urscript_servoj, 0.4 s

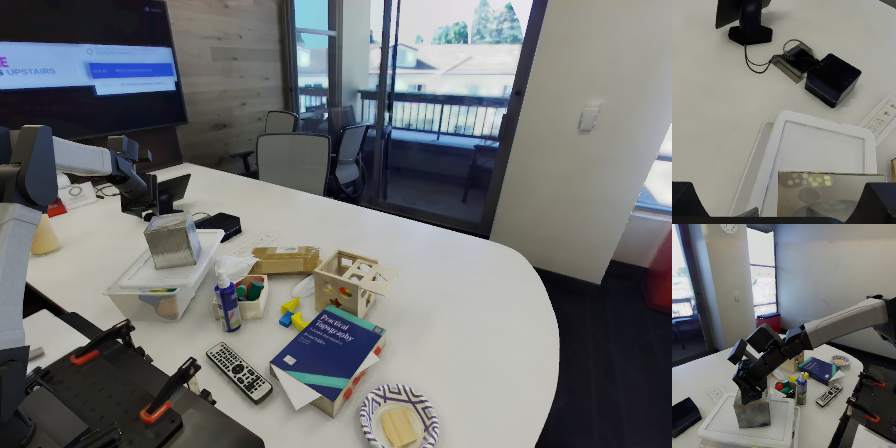R joints 36 130 108 -18 -5 -6, 475 357 266, 56 52 -65, 69 -72 2, 40. Camera -14 -529 654, 79 43 -44, 48 -88 0
servoj([0.6252, 2.2665, 1.8775, -0.3228, -0.0926, -0.1020])
rq_move(117)

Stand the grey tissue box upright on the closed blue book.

servoj([0.6266, 2.3151, 1.8542, -0.3304, -0.0896, -0.0864])
rq_move(118)
